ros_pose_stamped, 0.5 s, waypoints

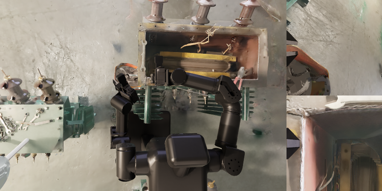R 409 46 210, 0 0 -100, -1 -100 0, 0. L 412 310 154, 50 54 -68, 58 -79 -20, 12. Camera 293 211 1209, 1 -9 -100, 0 -100 9
right_pose: {position: {x: 0.4093, y: 0.0464, z: 0.2098}, orientation: {x: -1.000, y: 0.003, z: -0.001, w: 0.002}}
right_gripper: {position: 0.0000}
left_pose: {position: {x: 0.4125, y: 0.3097, z: 0.1541}, orientation: {x: -0.883, y: -0.247, z: -0.340, w: 0.211}}
left_gripper: {position: 0.0119}

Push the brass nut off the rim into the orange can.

right_pose: {position: {x: 0.4090, y: 0.1061, z: 0.2107}, orientation: {x: -0.995, y: 0.100, z: -0.002, w: 0.027}}
left_pose: {position: {x: 0.4125, y: 0.3098, z: 0.1541}, orientation: {x: -0.883, y: -0.247, z: -0.340, w: 0.210}}
left_gripper: {position: 0.0000}
